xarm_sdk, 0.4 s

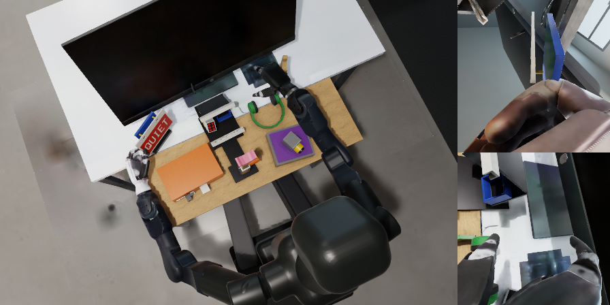R 607 -133 158, 39 53 -75, 91 -13 38, 83, tips 18 71 174, 19 167 186, 0 92 117, -19 97 120, -36 104 117. L 559 318 140, 55 -72 42, 83 49 -26, 3, tips -1 103 160, -1 130 171, 10 97 113, 24 100 112, 41 104 109. Camera 177 167 1456, 18 -8 -98, -44 -90 0
right.set_servo_cartesian([607.0, -132.8, 157.7, 152.8, -32.6, 97.3])
right.set_gripper_position(716)
right.move_thumb(18.0, 71.5, 174.5)
right.move_index(18.6, 167.2, 185.7)
right.move_middle(-0.1, 92.5, 117.0)
right.move_ring(-18.5, 97.4, 119.8)
right.move_little(-35.9, 103.5, 116.9)
left.set_servo_cartesian([559.0, 318.0, 140.3, -31.7, 60.4, -87.9])
left.set_gripper_position(25)
left.move_thumb(-1.4, 103.2, 159.5)
left.move_index(-1.4, 130.1, 171.2)
left.move_middle(9.7, 97.0, 112.7)
left.move_ring(24.4, 100.1, 112.2)
left.move_little(41.2, 103.8, 108.7)

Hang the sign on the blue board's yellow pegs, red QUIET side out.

right.set_servo_cartesian([606.9, -132.5, 157.9, 152.8, -32.6, 97.4])
right.set_gripper_position(768)
right.move_thumb(17.9, 72.4, 174.5)
right.move_index(18.5, 167.0, 185.7)
right.move_middle(0.0, 92.5, 116.9)
left.set_servo_cartesian([570.1, 323.2, 135.0, -32.9, 61.1, -88.8])
left.set_gripper_position(0)
left.move_index(-1.4, 129.9, 171.1)
left.move_little(41.2, 103.9, 108.6)
